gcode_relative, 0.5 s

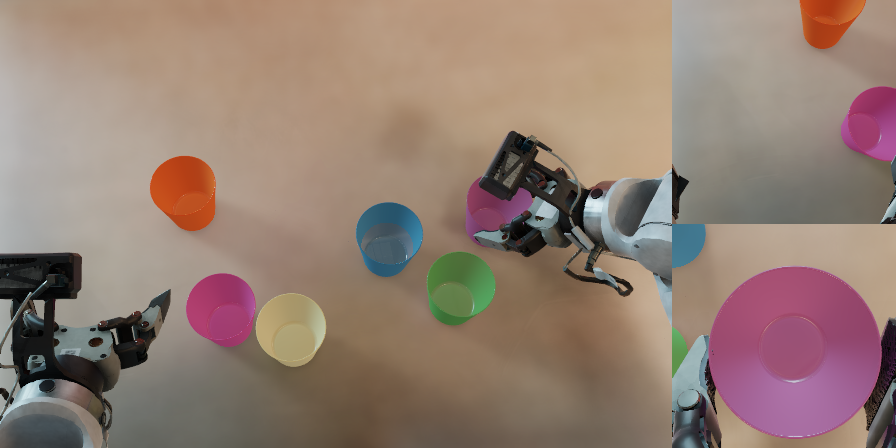R 533 -209 65, 46 54 -70, 76 -65 0, 86. L 462 238 199, 82 -13 -56, -15 -99 1, 121. Camera 191 50 994, 36 -7 -93, -18 -98 0

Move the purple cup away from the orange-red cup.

T1 G91 G1 X-0.1 Y0.1 Z8.6 A-0.3 B0.0 C0.3 S104.1
T2 G91 G1 X30.5 Y-15.6 Z-2.6 A0.6 B2.0 C-0.3 S120.6
